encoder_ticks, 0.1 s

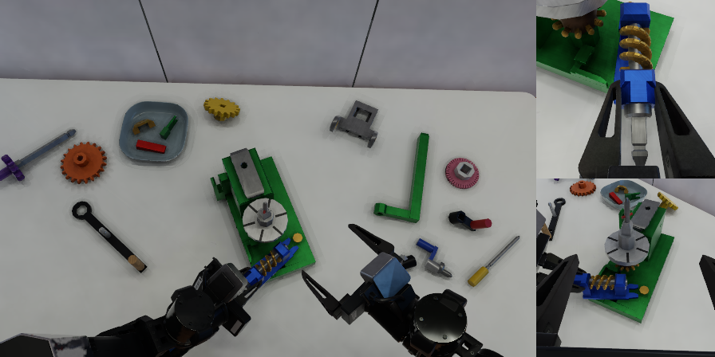R joints 50 71 -33 -27 -5 1, 235 -84 208, 69 68 -24, 71 -71 0, 96. L joints -61 96 -25 -41 15 -4, 223 39 64, 61 -61 -50, -71 -71 0, 26. Camera 71 4 894, 38 1 -93, 3 -100 0
2616,2856,1672,1745,1994,2054,96,1359,3140,1764,1581,2220,2001,26

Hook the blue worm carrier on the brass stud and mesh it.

2616,2856,1672,1745,1994,2054,97,1369,3152,1733,1619,2212,2014,0
